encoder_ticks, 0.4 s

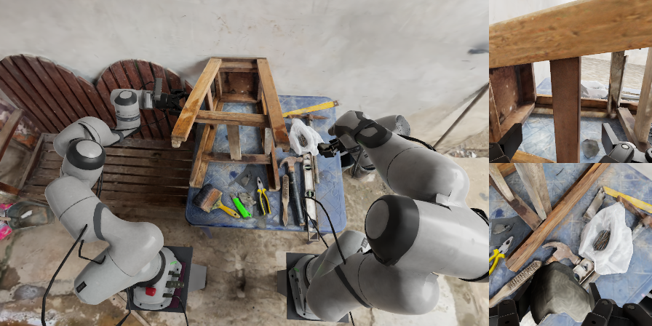R joints 56 -8 -69 -146 33 147 -89, 484 -353 274, 24 37 -90, 74 -67 -8, 67. L joints -134 -79 130 -69 -27 110 112, 726 250 209, 10 -98 -20, -99 -12 11, 88. Camera -21 -47 1244, 40 3 -92, 5 -100 -1
2680,1960,1258,391,2422,3721,1034,67,527,1147,3527,1264,1746,3297,3325,88

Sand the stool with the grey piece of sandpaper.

2618,2234,1288,463,2734,3577,696,27,528,1147,3526,1264,1759,3296,3314,88
